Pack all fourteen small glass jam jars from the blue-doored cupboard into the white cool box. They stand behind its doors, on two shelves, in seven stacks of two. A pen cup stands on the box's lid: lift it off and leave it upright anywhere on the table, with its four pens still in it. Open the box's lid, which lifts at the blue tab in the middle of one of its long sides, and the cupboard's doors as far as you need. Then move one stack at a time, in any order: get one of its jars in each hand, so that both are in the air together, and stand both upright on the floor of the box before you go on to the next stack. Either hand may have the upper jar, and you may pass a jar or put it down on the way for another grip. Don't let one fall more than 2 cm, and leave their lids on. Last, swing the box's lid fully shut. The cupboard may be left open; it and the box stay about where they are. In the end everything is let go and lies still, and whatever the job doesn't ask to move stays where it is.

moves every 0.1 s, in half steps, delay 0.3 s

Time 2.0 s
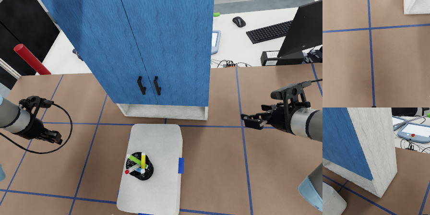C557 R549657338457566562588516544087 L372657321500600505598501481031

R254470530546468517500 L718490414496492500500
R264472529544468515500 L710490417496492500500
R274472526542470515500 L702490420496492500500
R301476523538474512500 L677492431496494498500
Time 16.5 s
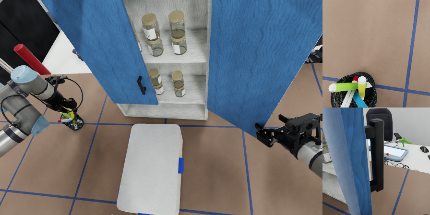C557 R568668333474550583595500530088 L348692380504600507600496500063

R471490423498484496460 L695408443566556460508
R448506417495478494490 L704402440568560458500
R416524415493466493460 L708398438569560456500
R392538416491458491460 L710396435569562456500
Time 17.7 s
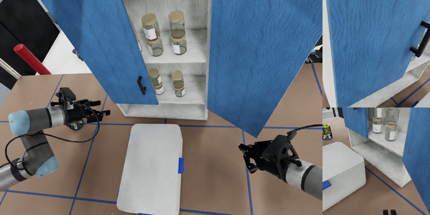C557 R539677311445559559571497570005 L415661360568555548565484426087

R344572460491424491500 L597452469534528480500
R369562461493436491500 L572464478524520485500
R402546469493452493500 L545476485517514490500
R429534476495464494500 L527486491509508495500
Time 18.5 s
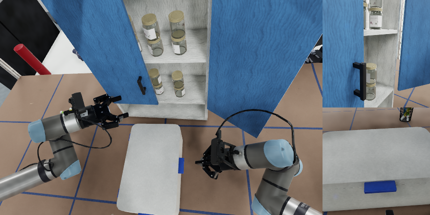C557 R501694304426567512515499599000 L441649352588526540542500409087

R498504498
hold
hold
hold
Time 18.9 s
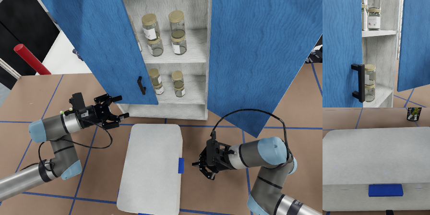C557 R499696303426567508511500599000 L442648352588526540541500409087

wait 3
L507500509
L516500516
L537498540
L554496562
L567496573500502500500
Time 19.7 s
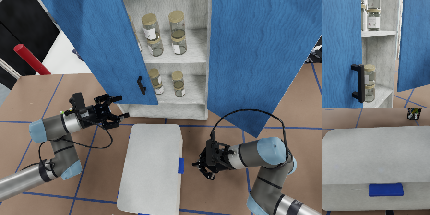C557 R499696303427567508511500599000 L442648352588526540541501409087

L575494578
L580494563
L580494547
L574496528
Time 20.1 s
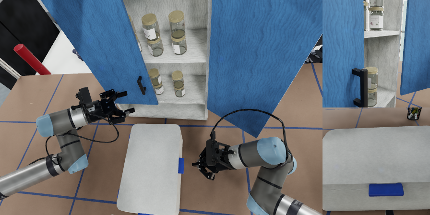C557 R499696303427567508511500599000 L448649357588526540541500409087

L568496514
L548498494498506500500
L532500478498510500500
L508500449498524500500
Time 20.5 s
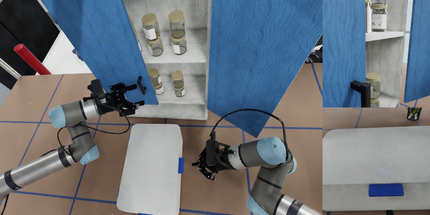C557 R499696303427567508511500599000 L457648364588526539541500409087

L487500423500536500500
L457498390500552498500
L429500369500564500500
L398498353500576500500
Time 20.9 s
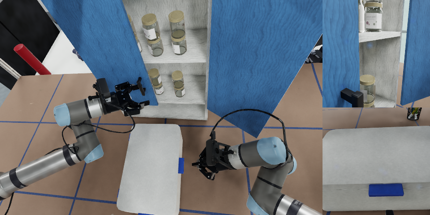C557 R499696303427567508511500599000 L462648361590526535537500407087

L373498346502584500500
L353500358502588500500
L336502372502588500500
L341504400502578500500
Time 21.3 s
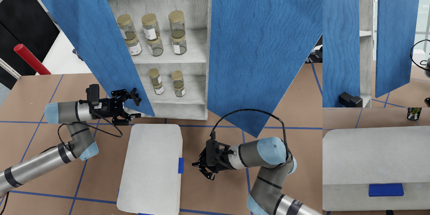C557 R499696303427567508511500599000 L455648347596526512513499401087

L350504425502568502500
L382504451502552502500
L408504468502538502500
L440502483502524502500
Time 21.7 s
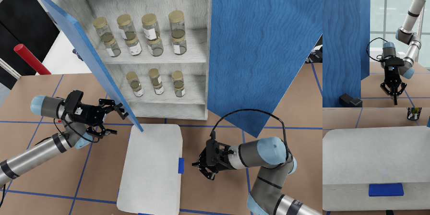C557 R499696303427567508511500599000 L437647331594525478477499403087

L463502492500514500500
L480500498500508500500
L490500499
L494498501
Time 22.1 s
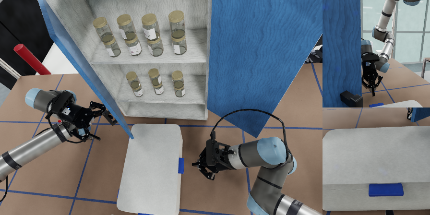C557 R499696303427567508511500599000 L426648326588526461460500408087

hold
hold
hold
hold
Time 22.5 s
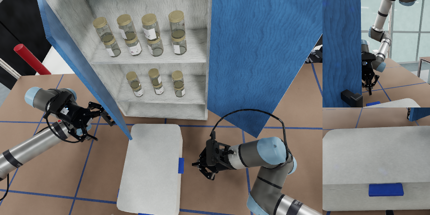C557 R499696303427567508511500599000 L424648325587526459458500409087

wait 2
L495502507500496500500
L487502514500494502500
L473502525502488502500
L460502533502484504500
L457504529502474504500
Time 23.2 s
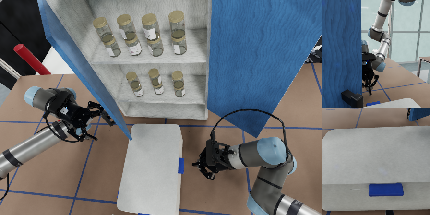C557 R499696303427567508511500599000 L423648326587526459458500409087

L458504521503466506500
L464510504501448508500
L469514492501432510500
L475520477499412512500
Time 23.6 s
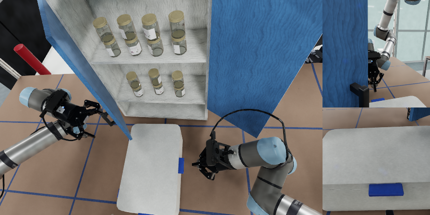C557 R499696303427567508511500599000 L420648329590527465464500407087

L478526470500398514500
L491532473496388519500
L501536476494382521500
L518542482489376525500
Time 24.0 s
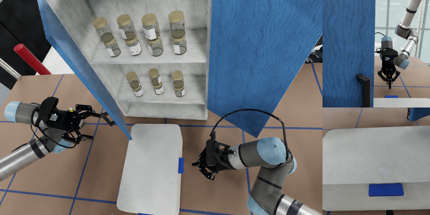C557 R499696303427567508511500599000 L417649329595529490489499401087

L530546484487370528500
L539548485483366528500
L544548483483364526500
L545546491485368524500
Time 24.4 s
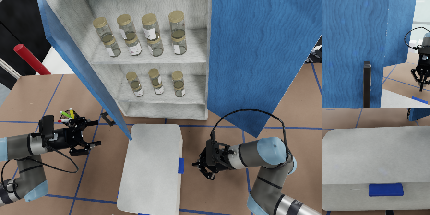C557 R499696303427567508511500599000 L418653326587537534537496407087

L548540496486374520500
L548536517488382516500
L552534534489388511500
L542532550491398507500
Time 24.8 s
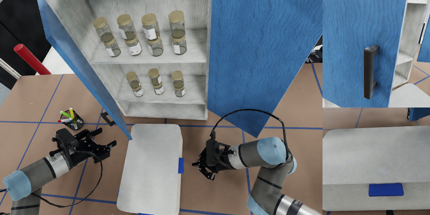C557 R499696303427567508511500599000 L424660326554550568580496440087

L533530561493408505500
L510526569494422505500
L488522574498436502500
L469518564498456502500
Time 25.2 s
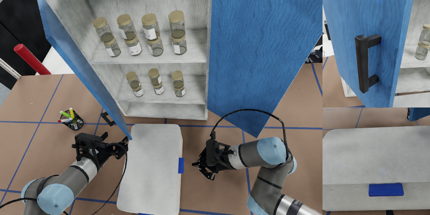C557 R499696303427567508511500599000 L429665329520556580597499476087

L458516553500470502500
L443512531500486500500
L433508512500498500500
L404506489500510500500
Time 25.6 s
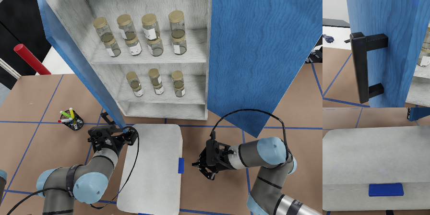C557 R499696303427567508511500599000 L429668337496557582600500505087

L380502474500520500500
L351500467502524500500
L331500465504528500500
L314498479506534499500
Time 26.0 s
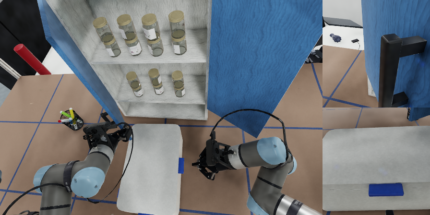C557 R499696303427567508511500599000 L421669340494557582600500508087

L304496494508538501500
L295494524510546501500
L290492546512550499500
L294492578512554499500
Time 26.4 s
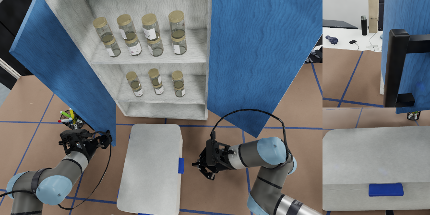C557 R499696303427567508511500599000 L402670337504556583600499496087

L296494602512556499500
L313494624510556499500
L329492639508556499500
L358492633506550499500
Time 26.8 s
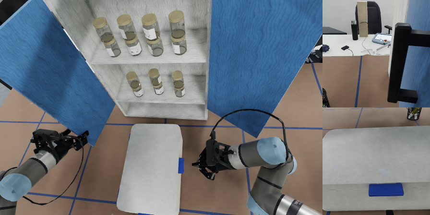C557 R499696303427567508511500599000 L379670342520553582597499477087

L385492624504544500500
L418492596502532500500
L444494573502524500500
L465496546500516500500
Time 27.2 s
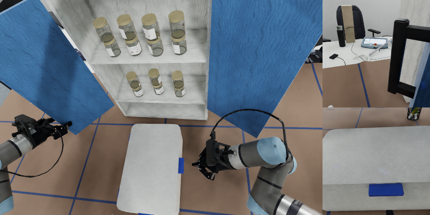C557 R499696303427567508511500599000 L358670358538550578590500456087

L481498526500508500500
L489500513
L495500507
L498500502
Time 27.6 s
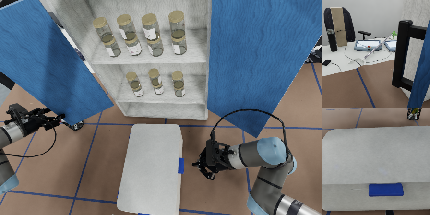C557 R499696303427567508511500599000 L350669368547550573584500446087

L498500502
hold
hold
hold
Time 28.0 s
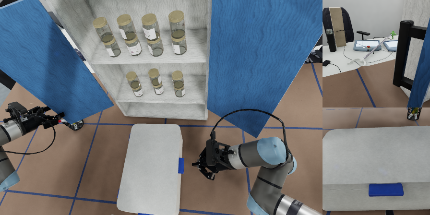C557 R499696303427567508511500599000 L349669369547550573584500445087

hold
R494510501 L495496491
R490520501 L490490481
R476544503502498502500 L478478462
R462568502 L467466443498500502500
R452570504 L467466427491498507484
R444566502 L468470415483496510484
R444544502 L477482406472492517484
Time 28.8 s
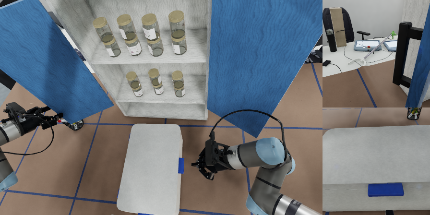C557 R498698303426567508511500599000 L348668367547550573584500445087

R446522502 L487494401462488522490
R458490503 L494500414462488522495
R470466501 L498504428468488520500
R480440500 L498504450478492515500
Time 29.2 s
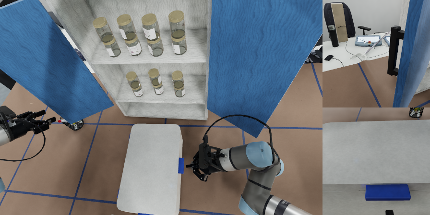C557 R492705304426567508510499599000 L344664358544556570585500447074

R484420500 L498502468485496510500
R482390500 L498502482493498505500
R478370503 L499502490
R460340503 L500500496
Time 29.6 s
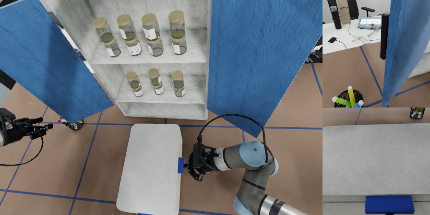C557 R488703304426567508510499599000 L344664349536568564587500451071

R446318504
R422308507
R400302508
R376312510
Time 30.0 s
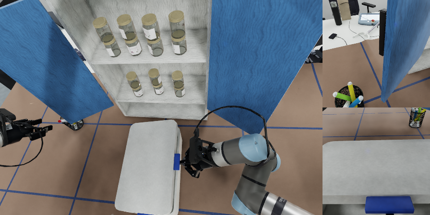C557 R485688304426567508510499599000 L344664348535570562587500451072

R358322512
R336340513
R322356514
R305382517
